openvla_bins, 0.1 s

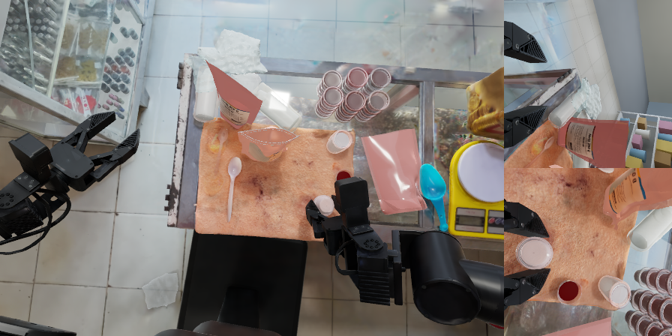R 163 82 713, -9 -30 95, 98 -19 3, 44. L -270 -90 664, 51 -66 56, 82 57 -8, 62. Camera 773, 0 -13 -99

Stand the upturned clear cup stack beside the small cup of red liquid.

131 128 136 128 128 127 104 128 128 128 128 128 128 154
